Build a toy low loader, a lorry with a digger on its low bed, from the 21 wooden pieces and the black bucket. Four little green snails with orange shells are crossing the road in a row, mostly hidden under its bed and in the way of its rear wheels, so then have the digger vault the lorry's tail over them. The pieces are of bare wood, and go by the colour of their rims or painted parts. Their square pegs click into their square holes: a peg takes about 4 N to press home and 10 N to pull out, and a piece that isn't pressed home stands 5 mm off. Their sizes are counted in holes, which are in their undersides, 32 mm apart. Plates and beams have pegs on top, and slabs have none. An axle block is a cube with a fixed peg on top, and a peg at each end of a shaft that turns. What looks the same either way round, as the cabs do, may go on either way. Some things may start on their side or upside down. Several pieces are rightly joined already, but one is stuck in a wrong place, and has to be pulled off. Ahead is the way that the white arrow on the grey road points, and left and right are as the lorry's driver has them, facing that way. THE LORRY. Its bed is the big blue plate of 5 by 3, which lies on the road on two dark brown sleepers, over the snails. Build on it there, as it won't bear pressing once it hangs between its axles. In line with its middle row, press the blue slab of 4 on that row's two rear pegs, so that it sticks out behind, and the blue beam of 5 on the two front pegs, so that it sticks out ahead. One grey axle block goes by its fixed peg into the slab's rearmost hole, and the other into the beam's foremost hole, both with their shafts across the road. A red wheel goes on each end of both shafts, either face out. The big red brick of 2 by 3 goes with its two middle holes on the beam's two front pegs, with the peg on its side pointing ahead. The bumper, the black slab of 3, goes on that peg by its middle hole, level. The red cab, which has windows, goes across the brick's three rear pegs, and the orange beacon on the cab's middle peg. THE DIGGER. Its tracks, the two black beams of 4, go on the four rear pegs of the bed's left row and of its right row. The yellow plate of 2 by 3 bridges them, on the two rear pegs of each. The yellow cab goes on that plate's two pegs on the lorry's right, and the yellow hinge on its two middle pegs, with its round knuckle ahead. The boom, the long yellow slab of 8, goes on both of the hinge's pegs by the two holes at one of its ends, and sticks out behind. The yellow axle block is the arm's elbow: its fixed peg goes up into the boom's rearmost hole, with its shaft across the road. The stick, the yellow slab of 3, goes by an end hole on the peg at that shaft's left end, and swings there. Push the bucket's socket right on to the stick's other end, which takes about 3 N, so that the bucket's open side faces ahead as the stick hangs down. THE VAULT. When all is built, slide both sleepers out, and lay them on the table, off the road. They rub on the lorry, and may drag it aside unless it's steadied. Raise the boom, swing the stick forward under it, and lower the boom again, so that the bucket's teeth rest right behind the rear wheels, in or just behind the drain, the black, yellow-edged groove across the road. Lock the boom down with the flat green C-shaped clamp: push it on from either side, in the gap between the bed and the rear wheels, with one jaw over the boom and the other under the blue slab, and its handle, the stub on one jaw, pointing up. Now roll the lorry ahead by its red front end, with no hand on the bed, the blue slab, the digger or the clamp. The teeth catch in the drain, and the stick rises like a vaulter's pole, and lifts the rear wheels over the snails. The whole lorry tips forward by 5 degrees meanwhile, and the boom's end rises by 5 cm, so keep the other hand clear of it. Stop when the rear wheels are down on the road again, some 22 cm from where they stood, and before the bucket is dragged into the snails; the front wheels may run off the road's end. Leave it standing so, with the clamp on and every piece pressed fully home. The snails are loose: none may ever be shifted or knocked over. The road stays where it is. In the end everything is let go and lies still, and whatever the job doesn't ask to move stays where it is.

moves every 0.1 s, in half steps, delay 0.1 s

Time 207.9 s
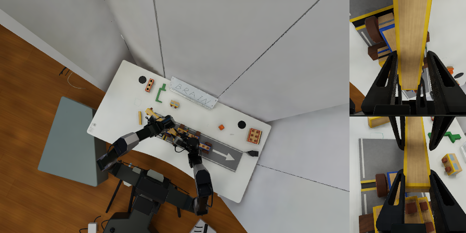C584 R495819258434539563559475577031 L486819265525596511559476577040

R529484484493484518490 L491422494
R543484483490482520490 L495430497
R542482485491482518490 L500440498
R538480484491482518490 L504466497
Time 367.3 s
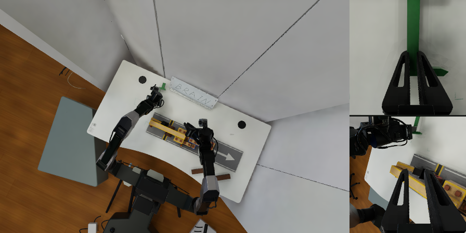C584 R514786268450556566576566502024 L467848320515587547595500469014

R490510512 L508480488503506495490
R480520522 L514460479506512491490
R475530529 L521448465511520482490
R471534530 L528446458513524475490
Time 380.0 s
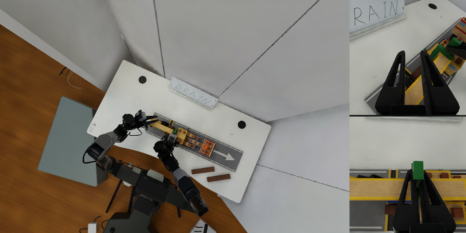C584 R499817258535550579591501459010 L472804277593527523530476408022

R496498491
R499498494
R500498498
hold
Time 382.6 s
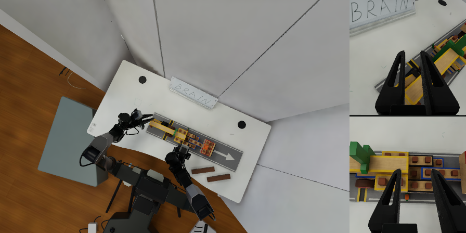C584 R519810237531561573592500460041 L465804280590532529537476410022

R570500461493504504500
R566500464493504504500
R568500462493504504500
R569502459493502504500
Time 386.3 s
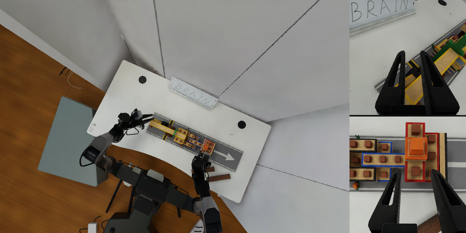C584 R545816224529570565591500459041 L465804280590532529537476410022

R508538509496500501500
R505536505
R505528505
R503524504
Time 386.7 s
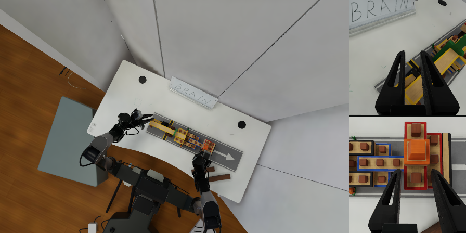C584 R546822226529570565591500459041 L465804280590532529537476410022

R503520504
R502514502
R503514504
R503514504
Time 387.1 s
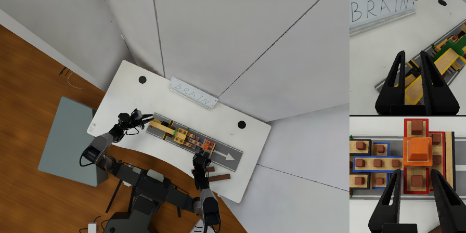C584 R546825227529571565591500459041 L465804280590532529537476410022

R503516504
R502512500498500500460
R502508500498500500460
R500502500498500500470
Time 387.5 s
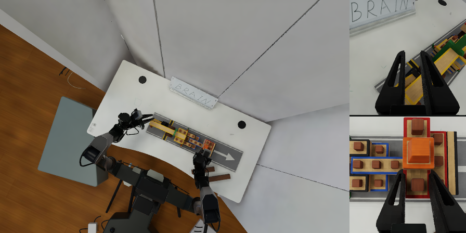C584 R546826228529571564591500459031 L465804280590532529537476410022

R500504498498500500469
R500504498498500500469
R500504498
hold
R502504498
R500504498
R500504498
R502504498
R502504498
R500504498
R500504498
R502504498
R502504498
R499504496
R500504498
R502504498
R502504498
R500504498
R500504498
R500504498
R501504496
R502504498
R500504498
R500504498
R502504498
R502504498
R500504498
R505500497500500500505
R511498496
R519496494
R523496491
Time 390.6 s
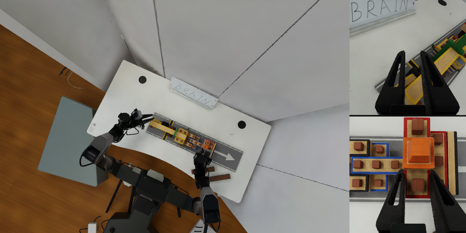C584 R548826227529571564591500459031 L465804280590532529537476410022

R530498486
R533500483502504500500
R535498483502506502500
R531498483503504504500
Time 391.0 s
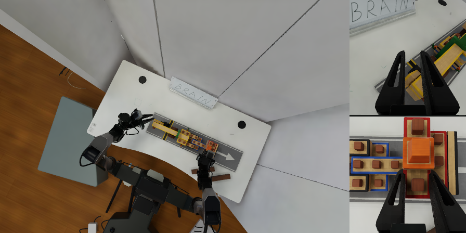C584 R552826226527571565591502459031 L465804280590532529537476410022

R539498480503504505500
R543496479503504505500
R543496479501504506500
R541498479501502504500
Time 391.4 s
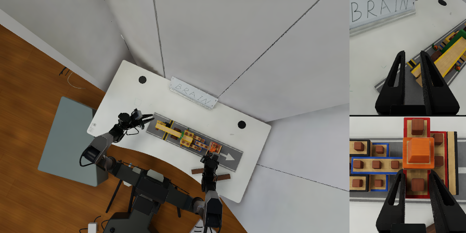C584 R559826223524571566591507460031 L465804280590532529537476410022

R541498479502502502500
R541498479502502502500
R537498480
R535496481500502502500
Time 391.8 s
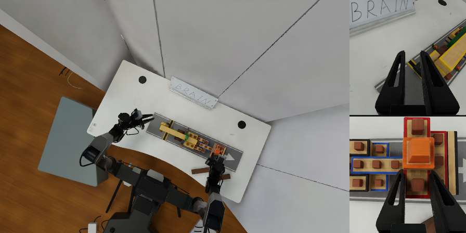C584 R566826220522571567591509460031 L465804280590532529537476410022

R535498483
R539498482
R535498483
R533500483
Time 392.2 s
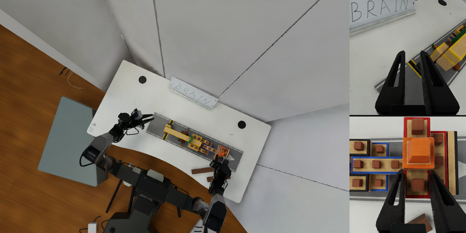C584 R572826216522571567591510460031 L465804280590532529537476410022

R531500483
R533500483
R534500485
R532500485
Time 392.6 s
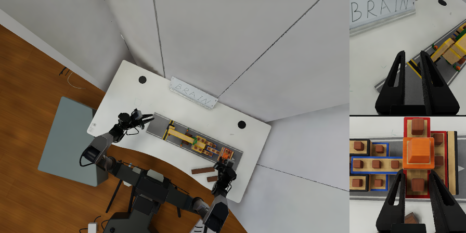C584 R579826213523571567591509459031 L465804280590532529537476410022

R530500486500500498500
R530500486
R530502488499500496500
R528502488
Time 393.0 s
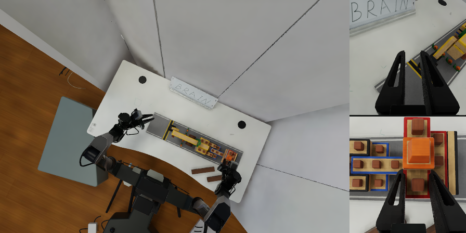C584 R585826210525571566591507459031 L465804280590532529537476410022

R526502489498498498500
R524500489498498498500
R519500492
R515500495500498500500
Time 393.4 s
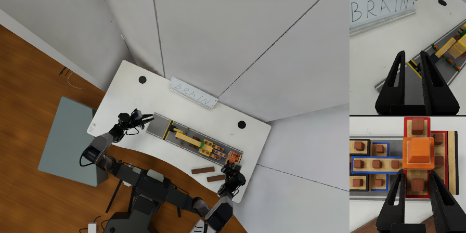C584 R590826207527571565591503459031 L465804280590532529537476410022

R513500495500498498500
R511502496
R511500496502500500500
R513500495502500498500
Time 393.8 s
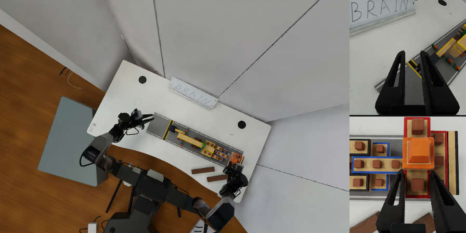C584 R593827206528571565591502459031 L465804280590532529537476410022

R514500497
R515500495499502496500
R512500498
R512500498
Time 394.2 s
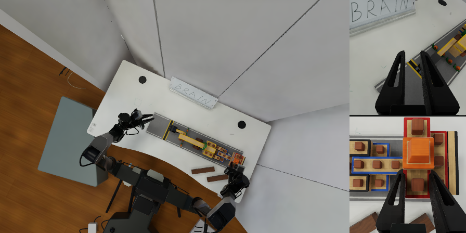C584 R595827205528571565591501459031 L465804280590532529537476410022

R515500495
R511500496
R506498499
R504498501
